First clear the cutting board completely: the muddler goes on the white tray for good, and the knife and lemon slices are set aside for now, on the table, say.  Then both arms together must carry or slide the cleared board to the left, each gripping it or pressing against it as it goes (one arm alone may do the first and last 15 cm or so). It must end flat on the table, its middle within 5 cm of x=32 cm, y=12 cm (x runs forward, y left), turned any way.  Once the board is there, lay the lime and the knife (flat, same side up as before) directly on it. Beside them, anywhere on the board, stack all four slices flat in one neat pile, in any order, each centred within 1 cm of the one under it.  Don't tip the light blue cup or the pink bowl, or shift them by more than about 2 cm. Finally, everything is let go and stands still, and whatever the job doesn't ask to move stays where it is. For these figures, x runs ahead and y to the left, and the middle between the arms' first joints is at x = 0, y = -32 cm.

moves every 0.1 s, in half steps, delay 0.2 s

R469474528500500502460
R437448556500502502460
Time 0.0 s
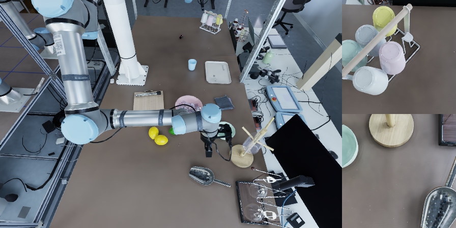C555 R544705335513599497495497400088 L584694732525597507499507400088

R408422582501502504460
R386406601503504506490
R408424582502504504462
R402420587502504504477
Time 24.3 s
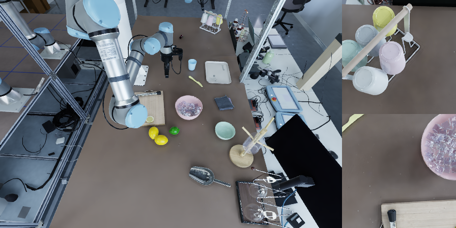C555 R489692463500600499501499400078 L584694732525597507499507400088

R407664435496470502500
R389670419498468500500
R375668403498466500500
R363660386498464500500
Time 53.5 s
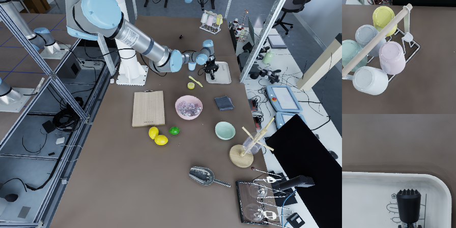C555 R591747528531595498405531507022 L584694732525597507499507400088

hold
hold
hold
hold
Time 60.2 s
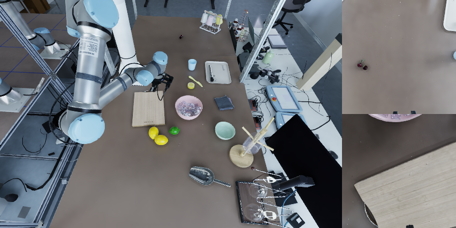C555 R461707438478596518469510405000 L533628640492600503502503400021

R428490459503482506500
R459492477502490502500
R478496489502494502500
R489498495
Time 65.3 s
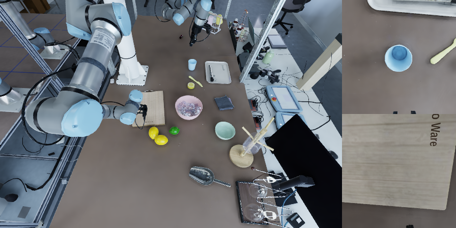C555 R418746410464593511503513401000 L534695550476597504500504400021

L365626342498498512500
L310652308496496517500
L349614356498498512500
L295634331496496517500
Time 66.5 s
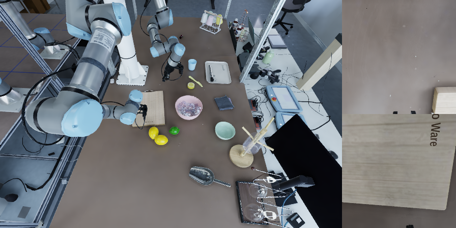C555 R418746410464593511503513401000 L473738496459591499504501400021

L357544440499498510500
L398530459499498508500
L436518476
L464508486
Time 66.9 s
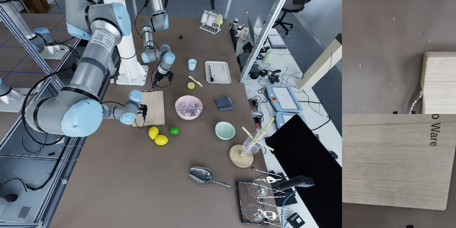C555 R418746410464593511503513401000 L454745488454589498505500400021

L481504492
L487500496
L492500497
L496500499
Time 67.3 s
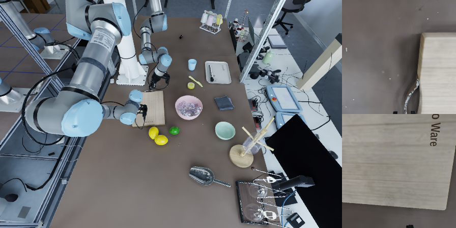C555 R418746410464593511503513401000 L450746486453588497506500400021

hold
hold
hold
hold
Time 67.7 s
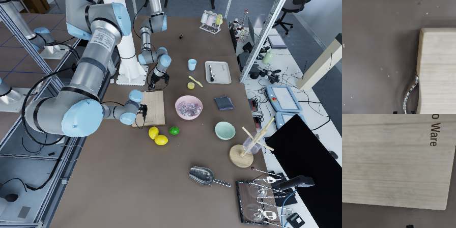C555 R418746410464593511503513401000 L450746486453588497506500400021

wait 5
L500500502
R502502500 L498502500
L496502499
R504504499 L494504499
R504504499 L494504499
R504504499 L492504497
R504504499 L490506497
R504504499 L490506497500498500500
R504504499 L490506497
L492506497
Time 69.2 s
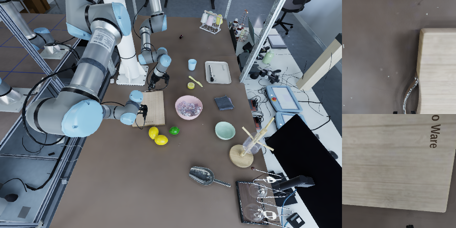C555 R418747410464593511503513401000 L449746486453588497506500400021

L490506497
R502502500 L490508499
R504504499 L490508499
R504504499 L490508499
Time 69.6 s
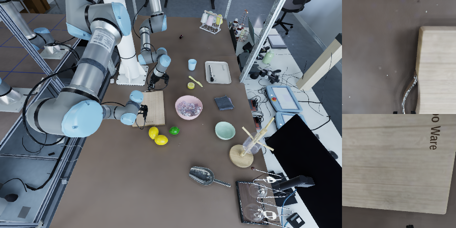C555 R419747410464593511503513401000 L449746485453588497507500400021

R504504499 L490508499
R502504500 L492508499
L492508499
R502504500 L494510499
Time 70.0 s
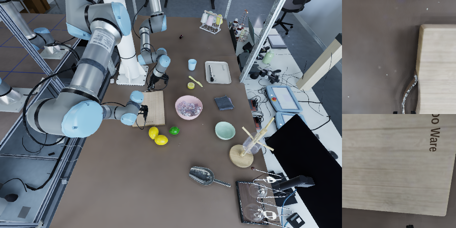C555 R419748410464593511503513401000 L448747485453588497507500400021

L494510499
R502504500 L496510499
L496508499
R500504500 L496508499
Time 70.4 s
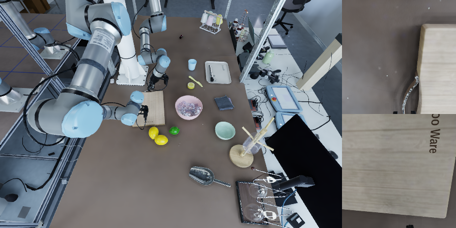C555 R420748410464593511503513401000 L448748485453588497507500400021

L496508499
R500504500 L496508499
L494508499
R500504500 L494508499
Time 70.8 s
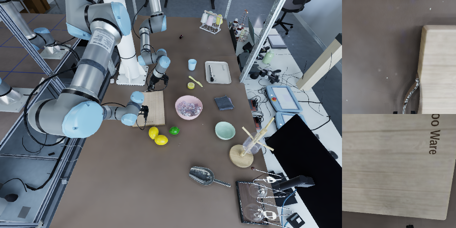C555 R420749409464593511503513401000 L448749485453588497507500400021

R502502502 L494508497
R502504502 L496508499
R502504502 L496508499
R502504500 L496506499
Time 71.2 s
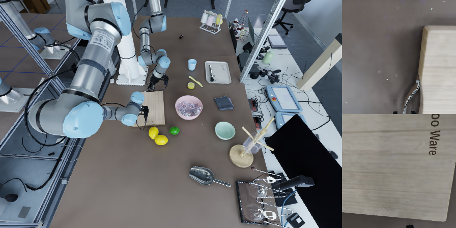C555 R420750410464593511503513401000 L448750485453588497507500400021

R502504500 L496506499
R502506500 L496506499
R500504500 L494504499
R500506500 L494504499
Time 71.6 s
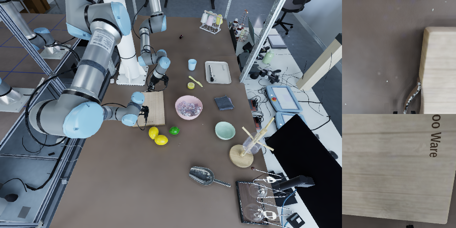C555 R420750410464593511503513401000 L448751486453588497507500400021

R502506500 L494504499
R502504500 L494504499
R500500500 L500500500
R500500500 L500500500
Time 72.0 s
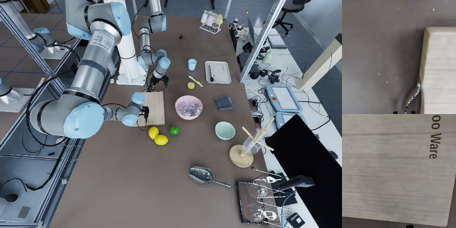C555 R420751409464593511503513401000 L448751486453588497507500400020

L500498502
hold
L500500502
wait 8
R498500498 L500500498
R496500501 L498498496
R494500501 L497498494
R494500501 L497498494
R492500501 L497496492
R496500501 L497498494
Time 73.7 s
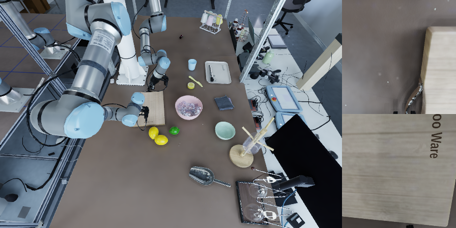C555 R420751410464593511503513401000 L448751486453588497507500400020

R500500500 L498500496
L496502497
L496504499
R504502501 L496504499
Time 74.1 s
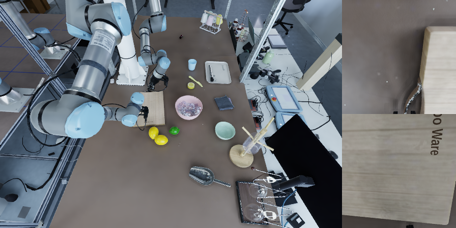C555 R419751410464593511503513401000 L448751486453588497507500400020

R504502501 L496504499
R506502501 L496504499
R500500500 L500500500
R500500500
L500498502
L500498502
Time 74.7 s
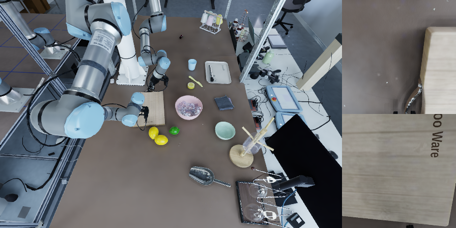C555 R420751410464593511503513401000 L448751486453588497507500400020

L500498502
hold
L500500502
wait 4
L498500498
R498500500 L498500496
L495498495
R496500501 L495498495
L495498495
R500500502 L495498495
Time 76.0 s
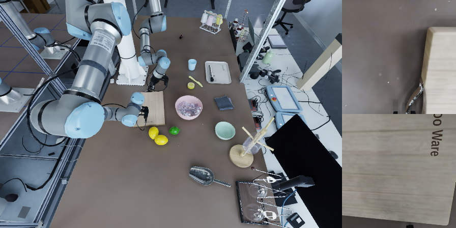C555 R420751409464593511503513401000 L448751486453588497507500400020

R502500502 L496500497
R506500501 L496502499
R506502501 L498504500
R508502501 L498506500
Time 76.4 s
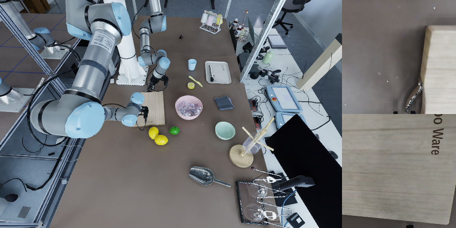C555 R419751410464593511503513401000 L447751486453588497507500400020

R508502503 L500506500
R506502501 L500504500
R506502501 L500504500
R504502501
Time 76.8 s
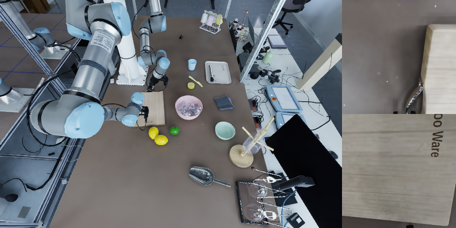C555 R420751410464593511503513401000 L447752486453588497507500400020

L500504500
hold
L502504500
hold
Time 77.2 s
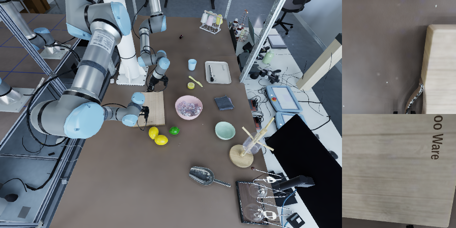C555 R421751410464593511503513401000 L447752486453588497507500400020

hold
L502502500
L500502500
L500504500
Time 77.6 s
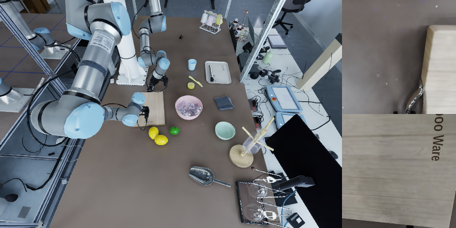C555 R421751410464593511503513401000 L447753486453588497507500400020

hold
hold
L500502500
L500502500
L500504500
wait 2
L500504500
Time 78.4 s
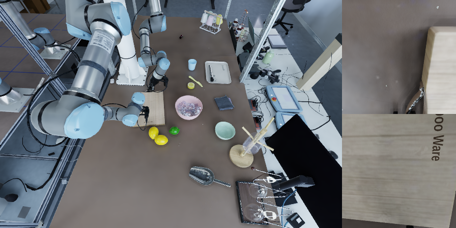C555 R421751410464593511503513401000 L447753486453588497507500400020

L500500500
hold
L500498502
L501496504
L501496504
L501496504
L501498504
L501502504
L501502504
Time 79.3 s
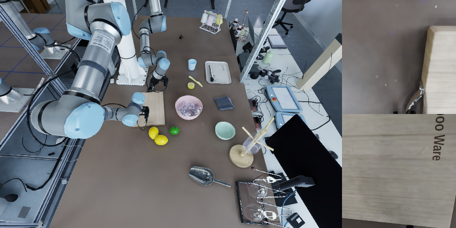C555 R421751410464593511503513401000 L447753485453588497507500400020

L501504504
L501502504
hold
hold
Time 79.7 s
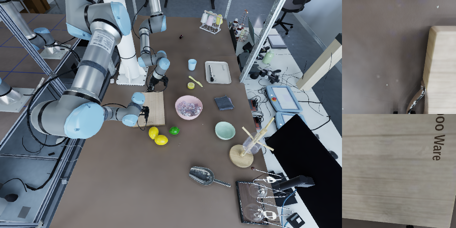C555 R421751410464593511503513401000 L447753486453588497507500400020

hold
hold
hold
L502500498500500500480
L502500498500500500480
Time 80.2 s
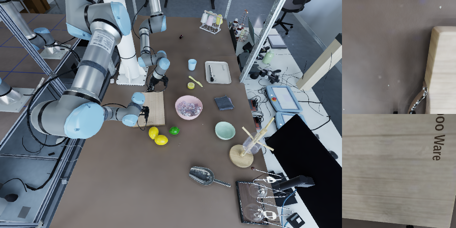C555 R421751410464593511503513401000 L447753486453588497507500400020

L502500498500500500480
hold
L500496500500500500495
L500490498500500500495
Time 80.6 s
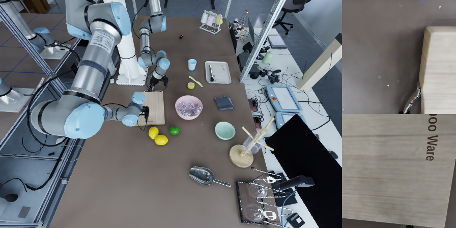C555 R421751410464593511503513401000 L447753486453588497507500400006

R501500508500504500500 L512490502500504500495
R500500516500510500500 L523490505500508500495
R501500524500514500500 L533492508500514500494
R502500532500516500500 L541492509500516500494
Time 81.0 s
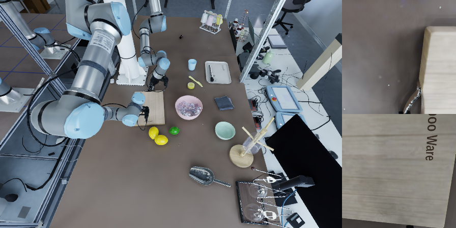C555 R421751410464593511503513401000 L448753487453588497506500400006

R503500536500516500500 L545494508500518500494
R503500536500518500500 L546496510498518500494
R505500538500518500500 L546496510498518500494
R505500538500518500500 L548496510498518500494
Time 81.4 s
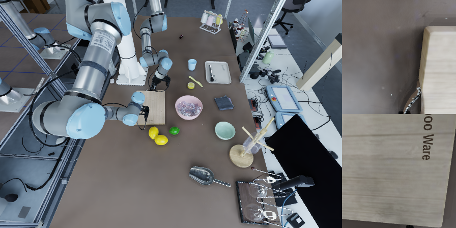C555 R421751413465593513497513401000 L452752488453588500500500400006

R505500538500516500500 L543496509500516500494
R505500538502516500500 L543496509500516500494
R507500539502516500500 L544496511500516500494
R507500541502516500500 L546496510500516502494
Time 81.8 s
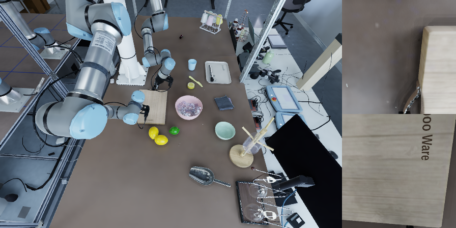C555 R421751417466593516489512401000 L458752490454589504492500400006

R509500539502516500500 L544496511500516502494
R509500537500514500500 L542496511500514502494
R509498535500514500500 L539496509500514500494
R508498531500512500500 L533496508500512500494
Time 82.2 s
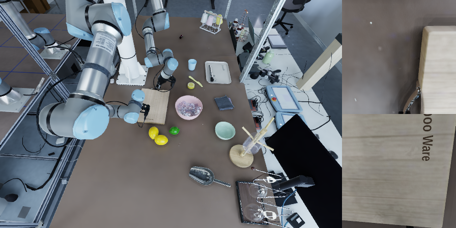C555 R422751421467593518482513402000 L464752491454588507485500401006

R508500529500510500500 L531496508500510500494
R508500527500510500500 L527496507500508500494
R506500528500508500500 L525496507500508500494
R505500526500508500500 L523496507498508500494
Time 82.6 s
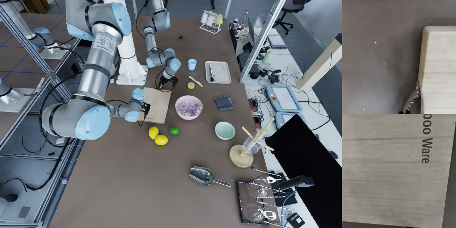C555 R423751424468593520478513403000 L467752492454588509481500402006

R505500524500506500500 L523498507498506500494
R505500522 L521498505498506500494
R505500520502506500500 L519498504
R504500518 L517498504500504500494
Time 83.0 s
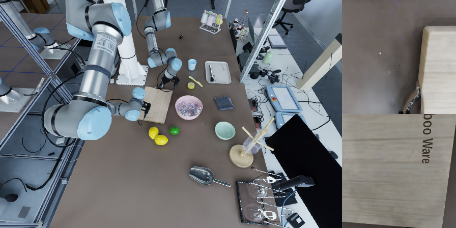C555 R424751427469593520475513404000 L471752494454588510478500403006

R504500516 L514496502
R504500516 L512496502500504500495
R504500514500504500500 L512496502
R504500512 L510496503
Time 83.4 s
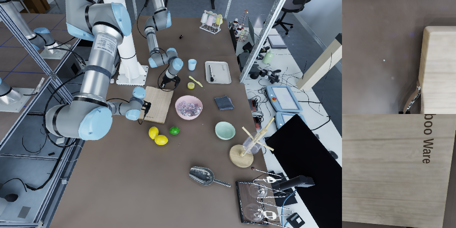C555 R425751429469593522473513405000 L472752494455588511476500403006

R503500510 L510496503500504500494
R504500512 L510498501
R504500512 L510498501
R503500510500504500500 L508498501
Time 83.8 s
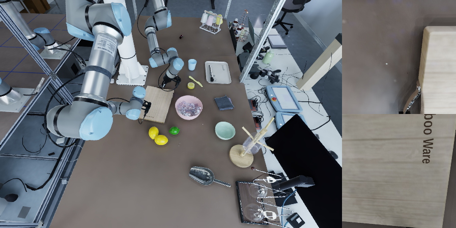C555 R425751430470593522472513405000 L473752495455588512475500403006

R503500510 L508498501
R503500510 L508496501500502500495
R503500510 L508496501
R504500512 L508496501500504500495
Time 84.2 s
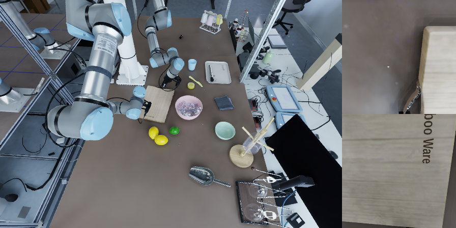C555 R425751431470593522471513405000 L474752495455588512474500403006

R503500510500502500500 L508496501
R503500510 L508498501
R503500508 L506498499
R503500506 L504498499
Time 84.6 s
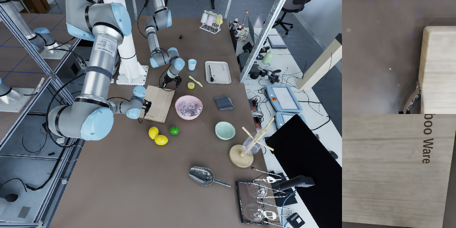C555 R426751432470593522470513405000 L475752496455588513473500404006

R502500504 L504498498500500500514
R502500504 L502496498500500500508
L502496498500500500508
L502496498500500500508
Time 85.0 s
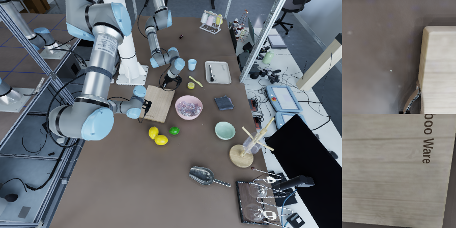C555 R426751433470593522470513406000 L476752496455588513472500404006

L500498498
hold
hold
hold
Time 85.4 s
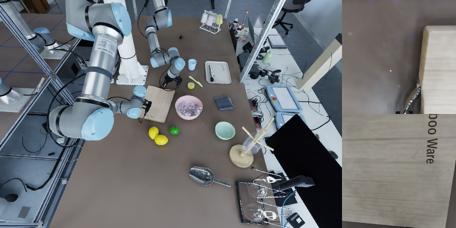C555 R426751433470593522469513406000 L476752496455589513472500404014

L500502500496500486500
L500504500492500473500
L500506498489498461500
L496510501486498453500
L498510500485498447500
L498510500483498446500
L498508500483498446500
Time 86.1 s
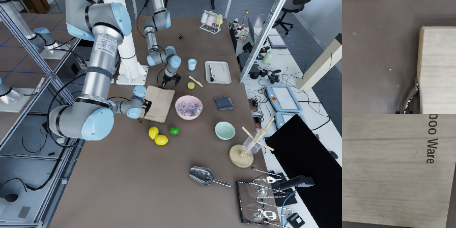C555 R426751433470593522469513406000 L476752495470595509473500404014

L498508500483498444500
L498506500487498457500
L498504500492498471500
L496504501496498484500
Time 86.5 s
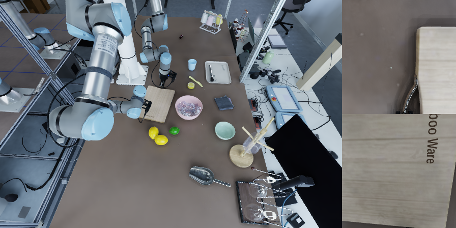C555 R426751433470593522469513406000 L476753495493600502473500404014

L496504501497500492500
L496504501
L496504501
L496504501
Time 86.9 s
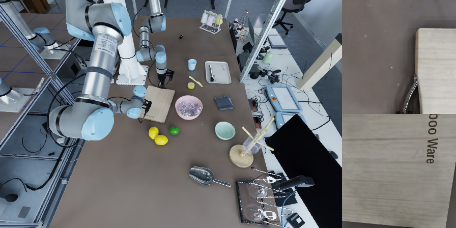C555 R426751433470593522469513406000 L476754495500600500474500403014

L496504501
L498504500
hold
hold
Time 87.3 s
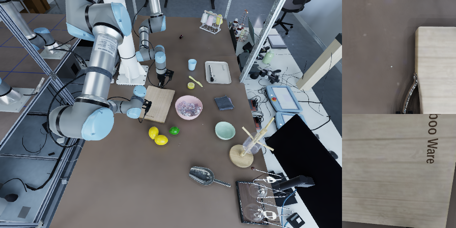C555 R426751433470593522469513406000 L476754495500600499473500404014

L500502500
hold
L500504500
L500504500
L500504500
L500500500
hold
L500498502
L500496502
L500494502
L501492504
L502494502
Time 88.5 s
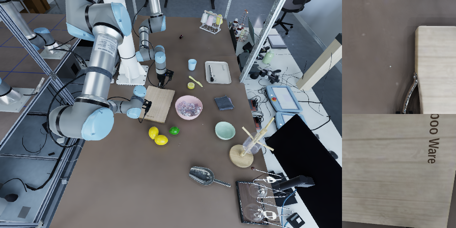C555 R426751433470593522469513406000 L476754495500600499473499404014

L502496502
L502500502
L502500502
L504500501
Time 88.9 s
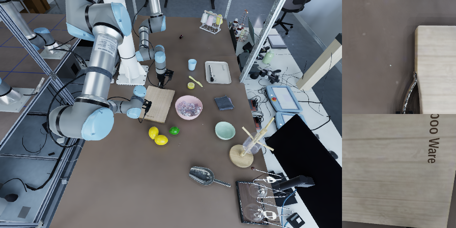C555 R426751433470593522469513406000 L476754495500600499473499404014

L504500501
L504500501
L504500501
L504500501
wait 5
L498502498
L498504500
hold
hold
L498502500498500500486
L500502500498500500486
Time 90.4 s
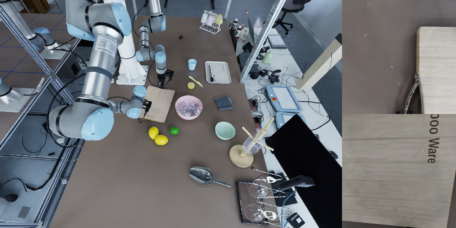C555 R426751433470593522469513406000 L476754495500600500473500404014

L500502500498500500486
hold
R500498500 L498494502500506500495
L498486502500510500495
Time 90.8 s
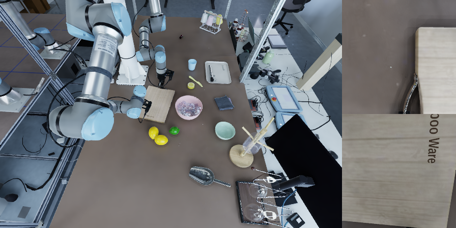C555 R426751433470593522469513406000 L476754495500600499473499404006

R504498512502502500500 L509486509502516500495
R509498523502504500500 L518486514502518500494
R512498533502508500500 L529490519500520500494
R517498542502508500500 L536494526500516500494
